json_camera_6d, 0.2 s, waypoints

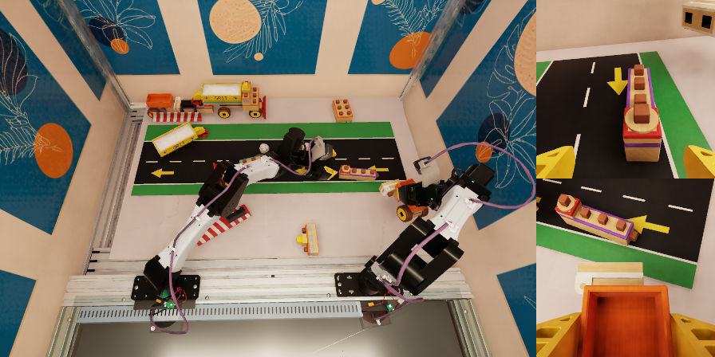R 429 29 895, -24 -15 96, 95 -24 20, 52. L 231 -54 1046, 97 15 18, -6 89 -45, 66. Camera 943, 0 -50 -87
{"right": {"position": [0.429, 0.029, 0.895], "rotation": [-0.200, -0.959, -0.199, 0.951, -0.239, 0.197], "gripper": 0.052}, "left": {"position": [0.231, -0.054, 1.046], "rotation": [0.225, -0.431, -0.874, -0.057, 0.890, -0.453], "gripper": 0.066}}

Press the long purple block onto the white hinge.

{"right": {"position": [0.428, 0.023, 0.886], "rotation": [-0.217, -0.949, -0.228, 0.952, -0.258, 0.166], "gripper": 0.011}, "left": {"position": [0.229, -0.032, 1.067], "rotation": [0.266, -0.466, -0.844, -0.086, 0.861, -0.502], "gripper": 0.065}}
